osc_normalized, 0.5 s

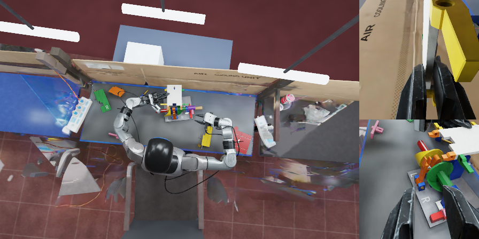R 241 -142 189, 11 91 -39, 99 -12 1, 23. L 362 42 149, 42 -91 -2, -1 2 -100, 6. Camera 55 -72 1270, 15 2 -99, 15 -99 0

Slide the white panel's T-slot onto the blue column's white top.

[0.002, -0.003, -0.003, 0.000, 0.000, 0.000, 0.41, 0.004, 0.037, -0.076, -0.017, 0.004, 0.071, 1.00]
